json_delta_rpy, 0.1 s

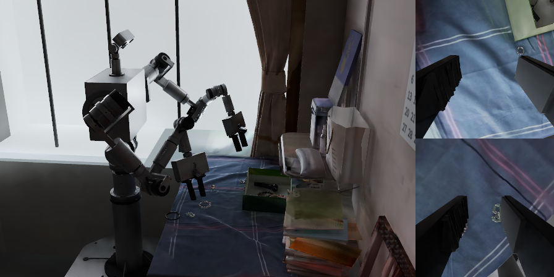R 304 -185 91, 27 -24 -93, -72 -69 -3, 38. L 465 250 143, 32 -13 -94, -35 -94 1, 64. Camera 512 -1773 921, -10 93 -34, 99 11 0

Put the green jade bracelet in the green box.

{"right": {"position": {"x": -3.6, "y": -6.0, "z": -16.3}, "rotation": {"roll": -0.3, "pitch": 0.1, "yaw": -1.3}}, "left": {"grip": 0.89}}
